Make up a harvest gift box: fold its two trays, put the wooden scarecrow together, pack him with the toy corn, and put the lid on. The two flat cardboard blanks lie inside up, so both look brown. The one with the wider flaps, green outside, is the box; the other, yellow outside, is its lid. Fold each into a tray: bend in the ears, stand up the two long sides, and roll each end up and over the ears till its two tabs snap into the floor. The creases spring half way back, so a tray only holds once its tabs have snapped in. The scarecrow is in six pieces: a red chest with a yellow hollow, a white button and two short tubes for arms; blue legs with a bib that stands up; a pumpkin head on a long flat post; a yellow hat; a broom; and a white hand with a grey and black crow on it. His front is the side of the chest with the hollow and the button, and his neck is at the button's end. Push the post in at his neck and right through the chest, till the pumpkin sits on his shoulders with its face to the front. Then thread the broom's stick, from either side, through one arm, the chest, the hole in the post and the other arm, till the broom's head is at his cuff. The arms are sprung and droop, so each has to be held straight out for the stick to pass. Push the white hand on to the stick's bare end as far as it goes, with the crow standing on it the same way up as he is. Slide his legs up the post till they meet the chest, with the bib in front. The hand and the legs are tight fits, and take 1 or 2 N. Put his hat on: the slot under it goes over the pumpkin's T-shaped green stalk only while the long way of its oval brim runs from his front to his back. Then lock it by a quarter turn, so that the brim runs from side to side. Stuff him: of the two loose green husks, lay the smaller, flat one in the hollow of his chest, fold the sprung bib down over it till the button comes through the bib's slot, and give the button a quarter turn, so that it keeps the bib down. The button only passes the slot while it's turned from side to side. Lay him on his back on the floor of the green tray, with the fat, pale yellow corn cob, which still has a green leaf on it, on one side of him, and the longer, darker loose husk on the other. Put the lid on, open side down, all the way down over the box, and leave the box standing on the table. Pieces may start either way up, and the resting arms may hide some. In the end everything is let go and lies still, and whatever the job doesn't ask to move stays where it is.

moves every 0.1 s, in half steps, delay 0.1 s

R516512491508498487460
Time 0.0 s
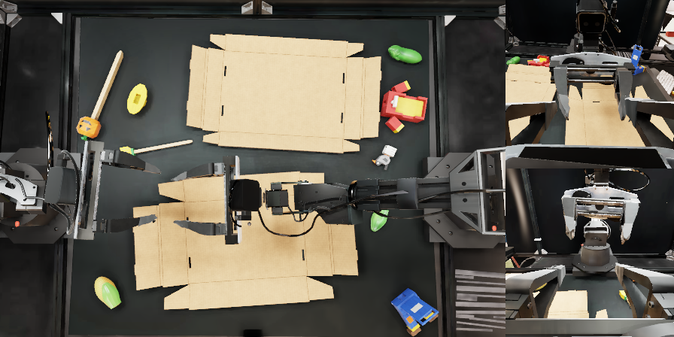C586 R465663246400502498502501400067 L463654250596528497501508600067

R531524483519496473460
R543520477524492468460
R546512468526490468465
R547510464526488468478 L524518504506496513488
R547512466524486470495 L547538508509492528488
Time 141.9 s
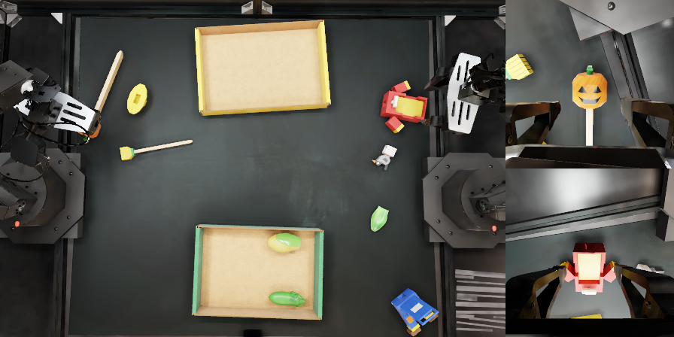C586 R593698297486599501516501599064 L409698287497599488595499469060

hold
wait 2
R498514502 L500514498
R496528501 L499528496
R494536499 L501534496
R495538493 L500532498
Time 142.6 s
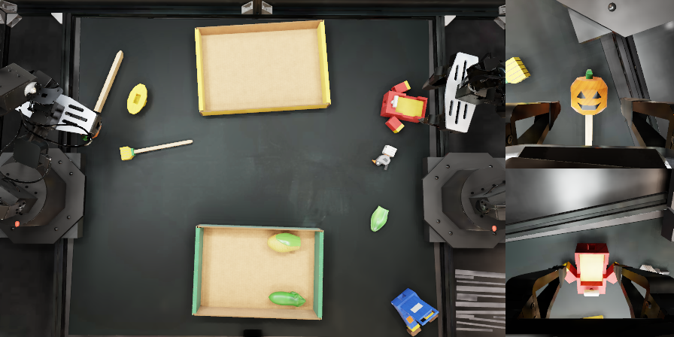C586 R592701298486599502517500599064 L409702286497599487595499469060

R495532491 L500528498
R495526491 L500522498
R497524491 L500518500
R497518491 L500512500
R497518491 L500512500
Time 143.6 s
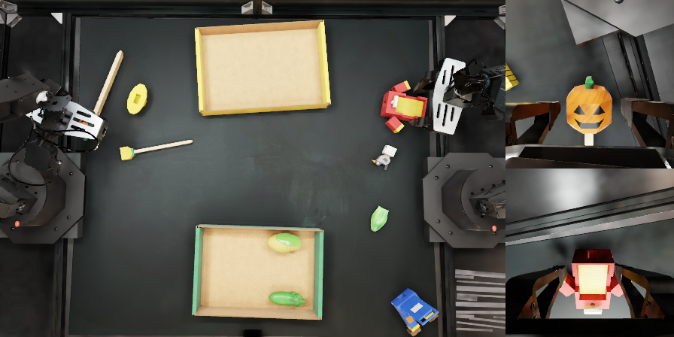C586 R591708298486599502517500599064 L409709286497599488595499468060

R500506488
R502506490
R500504490498498500475 L500500500500500502468
R501504494498498500475 L500500500500500502468
R499502496498498500485 L500500500500500500482
R498502498498498500489 L500500500500500500487
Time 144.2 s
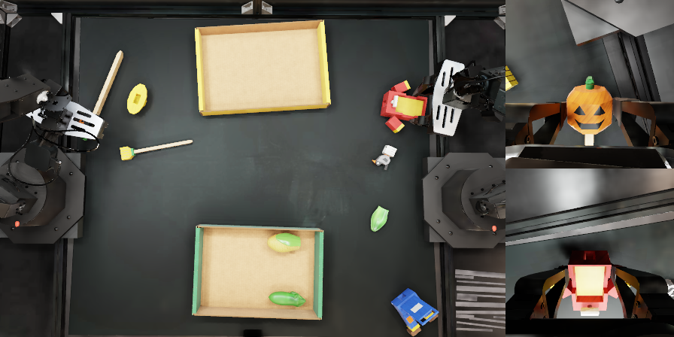C586 R591708297486599501516501599050 L409709286497599487595499468042

R500502498498500500489 L500500500500500500487
R500502498500500500489 L500500500500500500487
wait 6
L500470500
L500440500
L503428507
R500474500 L532438502503502494490
R500448498 L560448496506502489490
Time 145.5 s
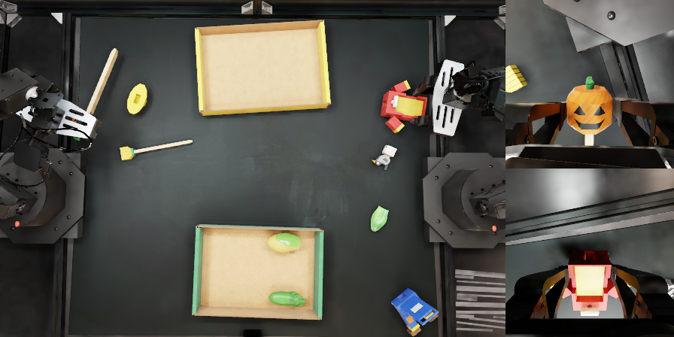C586 R591708297486599500516502599050 L409700285497599486595499469042

R500428502 L578450494507504485490
R496444511 L555464498506502487490
R478462500502490502490 L554466491504504489490
R459474489497482506490 L565462487502504488490
R447474478494476509490 L581456480500506486490
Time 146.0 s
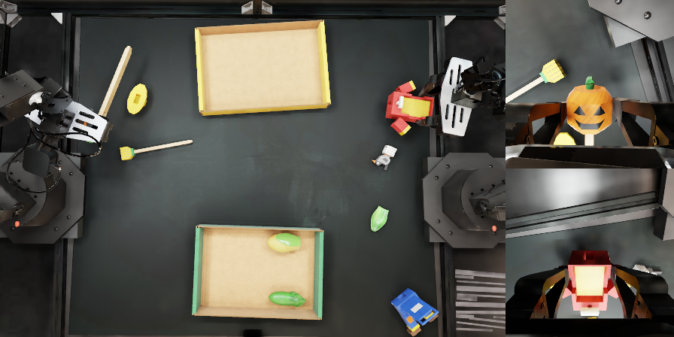C586 R589700294486599496511505599050 L421693281504599488594493466042

R463480489497484508490 L557466488500504488490
R463480489497484508490 L552468481500504490490
R456478486495480507490 L556462471498504489490
R447478478492474509490 L569456457496508487490
R462482487497484506490 L550466472498506487490
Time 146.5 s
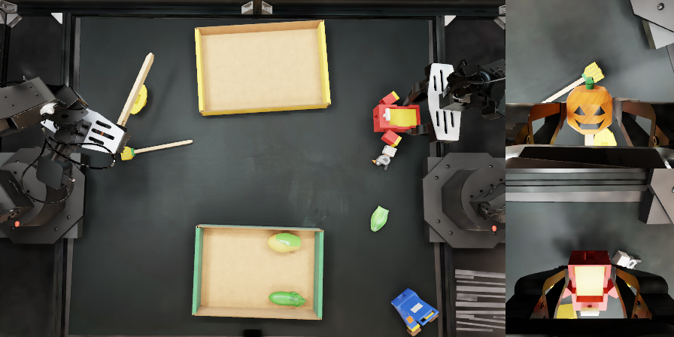C586 R580697288483598488493512599050 L433687274509599486592486463042

R461482489495484505490 L544466467498504489490
R456480484493480507490 L546458457496502489490
R447478476490476508490 L555450443492504486490
R462484487495484507490 L539462462496504487490
R462484487495484507490 L534460459494502489490
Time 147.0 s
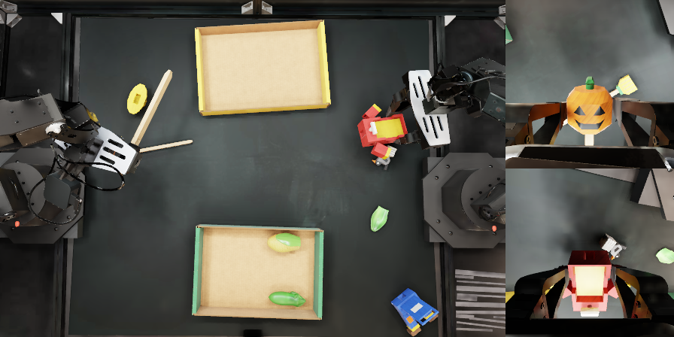C586 R572695282482596478478518596050 L441682264513597481589480460042

R456480484492482509490 L533452449492500486490
R445478476488476508490 L536446433488500486490
R460482485493484507490 L527458454492500488490
R460482483493484507490 L522454455490498490490
R455480480490482508490 L519446449488496490490
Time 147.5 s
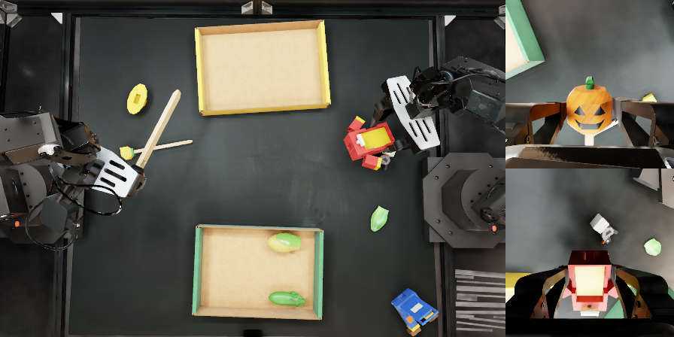C586 R565693278482593469465523591050 L444675254518595475589473463042

R444478474488476508490 L520438432484496487490
R458482484493484507490 L519452453490498488490
R458480482493484507490 L522450455487496492490
R453478479490482508490 L526442446483494495490
R444476472488478510490 L528434434479494494490
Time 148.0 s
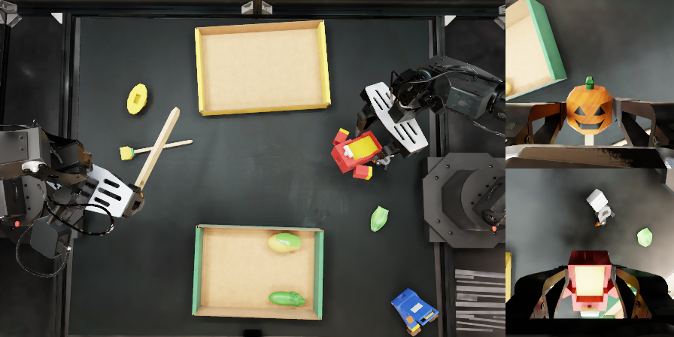C586 R556691272485590459451529582050 L447667242522592466589467469042

R441476467486476512490 L538434434478496498490
R441474469486476512490 L546436437478496500490
R441474469486476512490 L552436438479496502490
R459478480492486509490 L538452458486498500490
R457478478492486509490 L540452456486498500490
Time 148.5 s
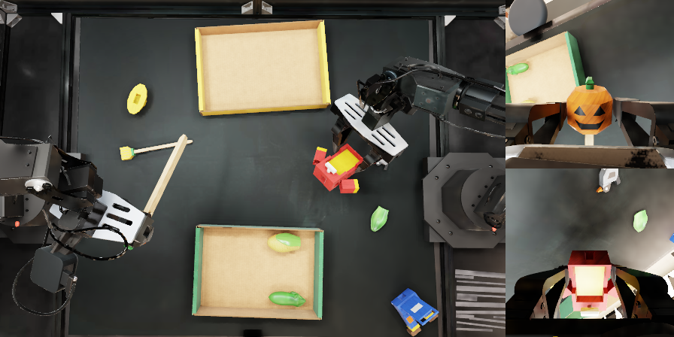C586 R546689265488584447436534568050 L454657230520587455591467476042

R449476477490482510490 L545446451483496503490
R441472469486478512490 L551440440479496504490
R457476478490486508490 L536452456486498500490
R455476478490486510490 L538452456486496500490
R450474475488484512490 L544444449483496503490
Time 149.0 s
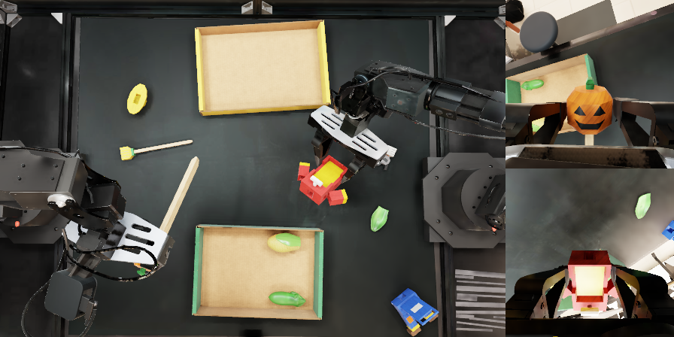C586 R538687259492579439426537557050 L461650221517583447594470482042

R441470465485478516490 L550436438479496504490
R456474476492486513490 L536450456484498501490
R456472476492486513490 L536448456486498500490
R448470474489484514490 L544440449484496501490
R441468465485480516490 L548434437481496505490
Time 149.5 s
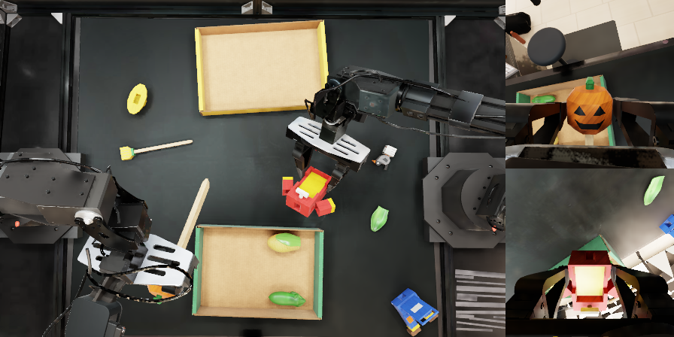C586 R528685253496573432417536543050 L470642211513578439596475489042

R456472476490486512490 L532448455486498501490
R456470474489486514490 L532448455486498500490
R450468473489484518490 L540438448482496501490
R441464465486480520490 L548430437479496502490
R458468474489486514490 L531444453484500499490
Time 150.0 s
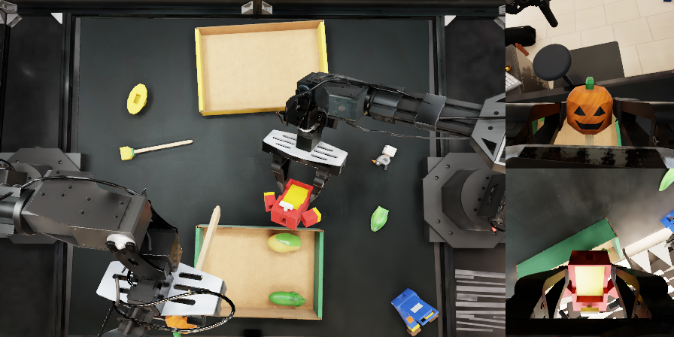C586 R519683247500566425410532528050 L478635201510572432598481494042

R458468474489486514490 L530442455484500499490
R450466473489484518490 L535434449484498499490
R443464465486482522490 L541428438482500501490
R458466472491486517490 L527440454484500497490
R462466475491488517490 L526442456484502497490
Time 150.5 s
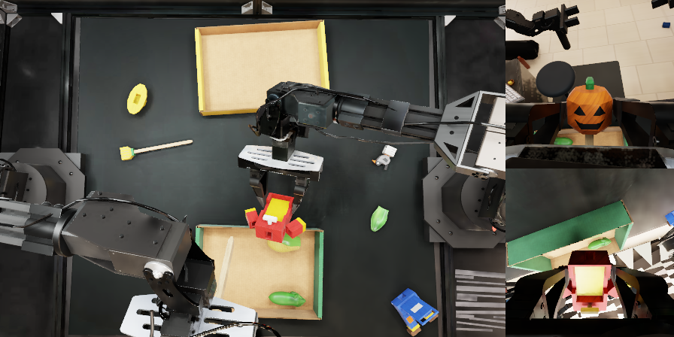C586 R511681241505560420405527514050 L486628191507567426599486496042

R459464477489488518490 L528438454484500497490
R458464476489488518490 L529436452482500497490
R464462475491488519490 L522440457485502495490
R471466481493490515490 L514444466487502494490
R478460484496494511490 L507460485491502492490
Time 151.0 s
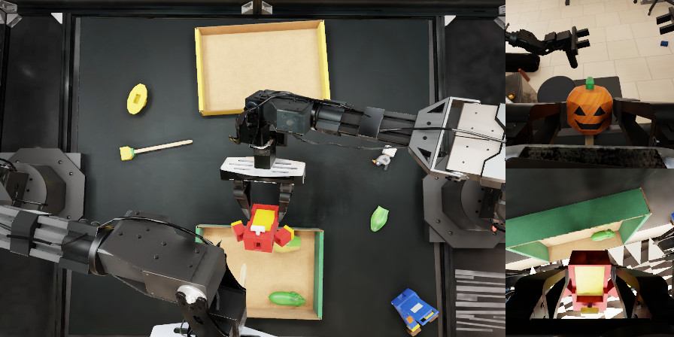C586 R504680237507555417402520505050 L492623184505561421599489498042

R484456485498498510490 L502472500493500493490
R486456485498500510490 L499478506493500493490
R488456486499500508490 L498480510493500493490
R488454488499500508490 L500482512495500491490
R488452488499500508490 L500482514495500491490
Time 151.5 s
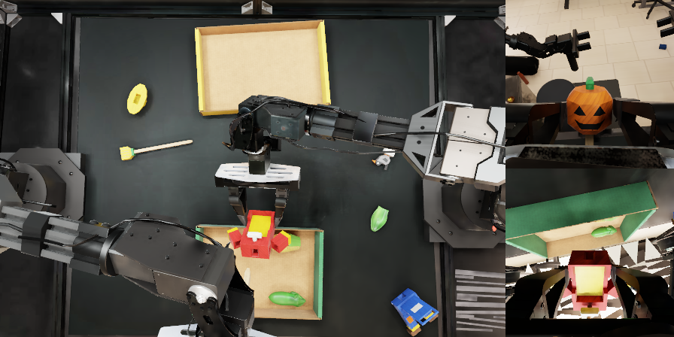C586 R503679234508554417402519503050 L493624184504560420599490497042

R490452488499502508490 L498480512495500491490
R492454490498502510490 L498476512495498493490
R491456492500502510490 L497470508493498493490
R493458495500500510490 L495466503494498491490
R492456497500500510490 L494464501494500491490
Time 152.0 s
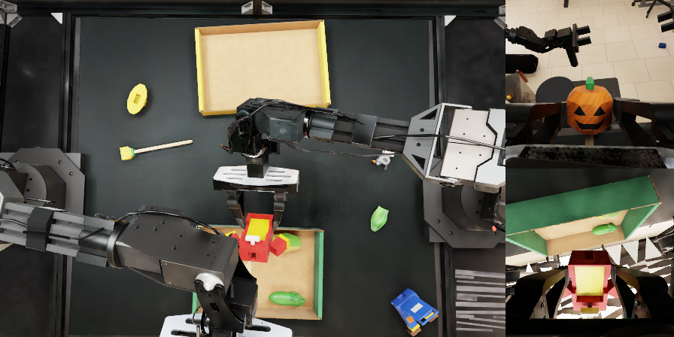C586 R503678233508554416402520503050 L494627186504560420600491497042

R494456497501500508490 L494462501496500489490
R494456497501500508490 L493462503496500489490
R494462497499500508490 L494466501495500491490
R496474499499500506490 L498476502497500493490
R498488500 L500488502
